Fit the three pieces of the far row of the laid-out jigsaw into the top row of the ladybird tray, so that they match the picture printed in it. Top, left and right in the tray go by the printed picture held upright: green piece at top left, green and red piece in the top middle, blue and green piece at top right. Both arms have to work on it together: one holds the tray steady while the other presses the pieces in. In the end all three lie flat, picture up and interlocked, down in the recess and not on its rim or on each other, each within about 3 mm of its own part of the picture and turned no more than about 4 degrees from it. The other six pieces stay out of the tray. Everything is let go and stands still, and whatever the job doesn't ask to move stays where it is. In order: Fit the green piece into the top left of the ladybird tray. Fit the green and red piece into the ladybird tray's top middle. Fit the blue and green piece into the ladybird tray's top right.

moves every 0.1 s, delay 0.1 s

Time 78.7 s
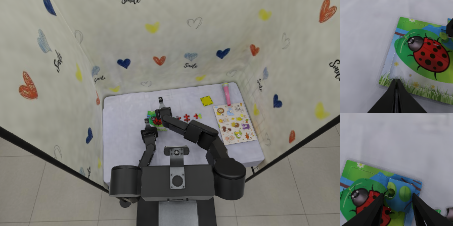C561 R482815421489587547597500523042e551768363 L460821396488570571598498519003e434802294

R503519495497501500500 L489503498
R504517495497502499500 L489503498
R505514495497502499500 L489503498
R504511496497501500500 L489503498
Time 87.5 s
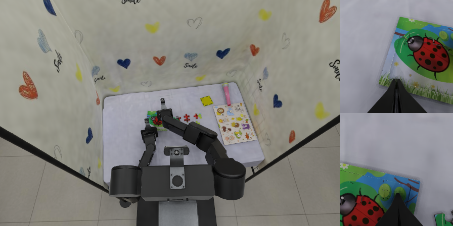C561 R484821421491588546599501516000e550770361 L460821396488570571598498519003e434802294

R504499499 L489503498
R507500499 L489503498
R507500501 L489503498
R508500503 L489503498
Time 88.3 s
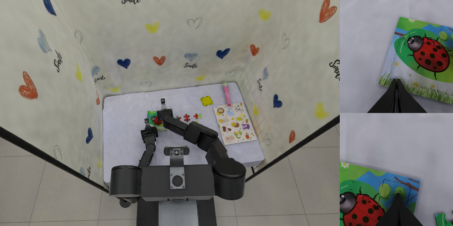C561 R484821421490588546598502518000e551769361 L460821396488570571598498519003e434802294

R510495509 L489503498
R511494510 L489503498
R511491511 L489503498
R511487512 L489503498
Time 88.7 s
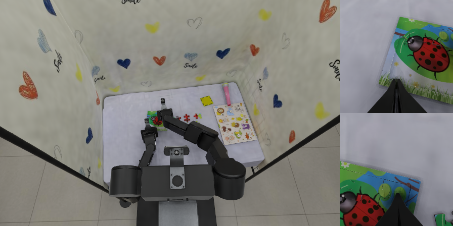C561 R484821421490589545598502518000e552769362 L460821396488570571598498519003e434802294

R509478511 L489503498
R506469510 L489503498
R502472510504499500500 L489503498
R499481509504498499500 L489503498
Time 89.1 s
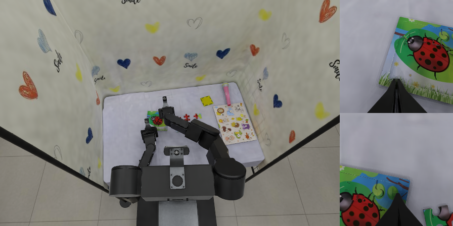C561 R487817422492590543599502516000e553767363 L460821396488570571598498519003e434802294

R501489506503499499500 L489503498
R501490506503499499500 L489503498
R501489506503499499500 L489503498
R501489507503499499500 L489503498
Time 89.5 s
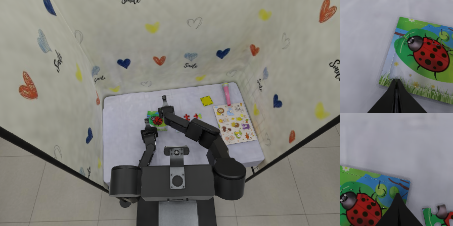C561 R487815422491590543599502516000e554766364 L460821396488570571598498519003e434802294

R501491506503499499500 L489503498
R501494503 L489503498
R501498501 L489503498
R501499501 L489503498
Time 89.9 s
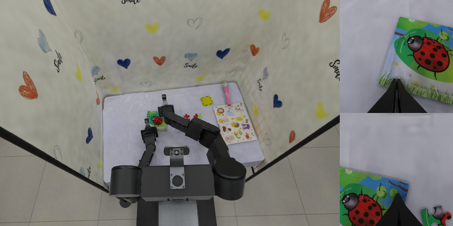C561 R487813424491589545599501517000e554765365 L460821396488570571598498519003e434802294

L489503498
L489503498
L489503498
L489503498
L489503498
R505494499500500500540 L492501499
R511489498500500500540 L495499500
R513487499501500500540 L496497501
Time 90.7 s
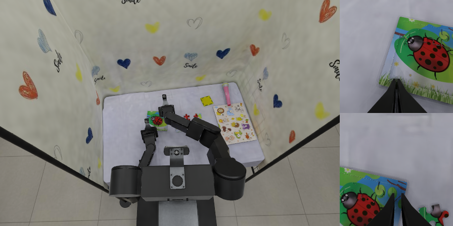C561 R488812423492589545599500517020e555764365 L459821396487570570598498519003e434802295

R510489498501500501540 L496494503
R506491496500499501540 L496493503
R503495497500499500540 L496493504
R506493498500500500525 L495487503
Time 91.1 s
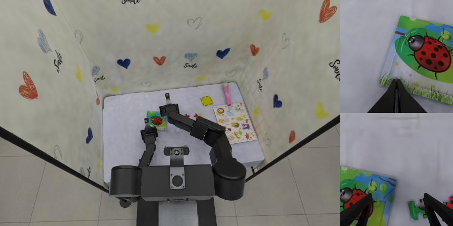C561 R493808423492589545599500517082e561763365 L459821395487571569598499520003e434802295

R510490497500500500511 L494482503
R508491499 L495482504504500501500
R503496500 L494484506505500501500
R497500498 L495486506504500501500
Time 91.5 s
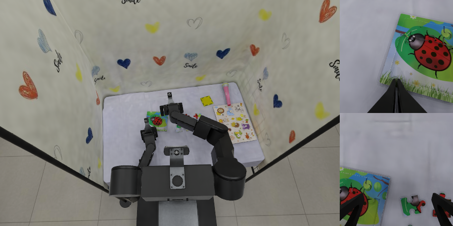C561 R496805422492588546599500517100e564762366 L459820394487573567598500520003e434802295

R497500498 L495486506504500502500
R497500499 L495486506505500502500
R497500499 L495487505505500501500
R498500499 L497490503
R498501499 L498494502
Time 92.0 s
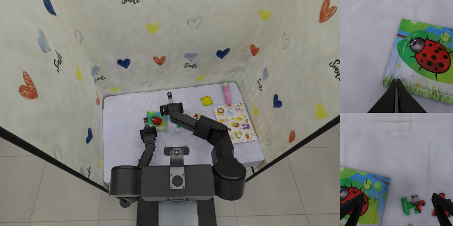C561 R496805422492588546599500517100e564762366 L458818395486571569598500520003e433802295

L499496502
L499498502
L500498502
L500498502
L500498501
hold
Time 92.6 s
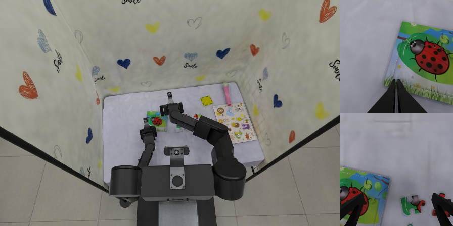C561 R496805422492589546599500517100e564762366 L458817395486570570598500520003e433802295

hold
R506496498 L497494494500500500540
R511491497 L495489488500500500540
R514485497 L494485484500500501540
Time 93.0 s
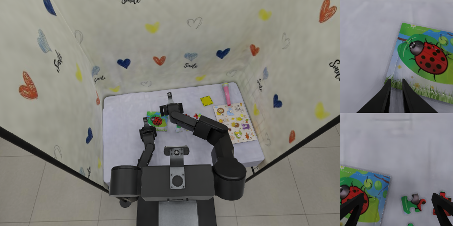C561 R496805421492589545599501517100e565762366 L457815395486570570598500520027e432802295

R520484500 L495488481499500500540
R514487502 L498496486499500500540
R506492502 L499501492500500500535
R502496502 L500504495499500500520
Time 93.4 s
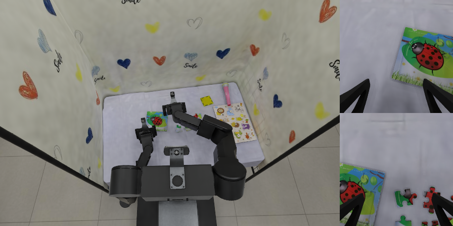C561 R500801420492589545599501517100e569760366 L456810391486569571598500520080e430801293

R503497502 L500505495498500500508
R503497502 L500506495
R503497502 L500505495
R503498502 L500505496
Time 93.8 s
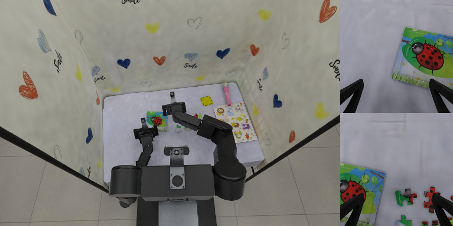C561 R500801420491589545598501518100e569760366 L455810391485569570598500520099e430801293

R502499501 L501503497
hold
hold
hold
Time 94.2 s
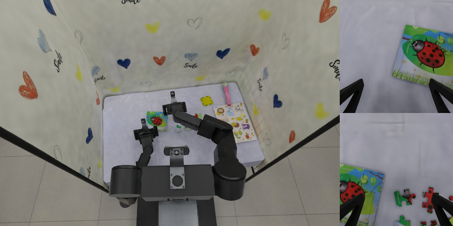C561 R501801420492589546598500517100e570760366 L455811390485570570598500520099e430801292

hold
hold
hold
hold
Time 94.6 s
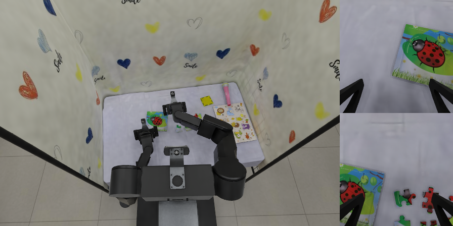C561 R501800421492589546598500517100e570760366 L456811390486570570598500520099e430801292

hold
hold
hold
hold
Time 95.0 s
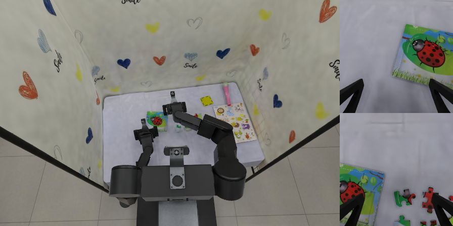C561 R501800421492589546598500517100e570760366 L456811390485570570598500520099e430801292

hold
hold
hold
hold
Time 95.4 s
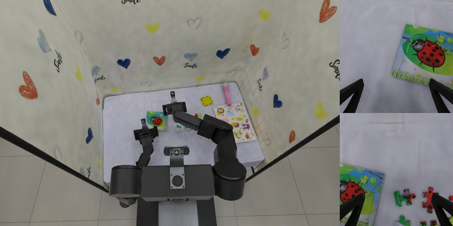C561 R501800421492589546598500517100e570760366 L456811390485570570598500520099e430801292

done
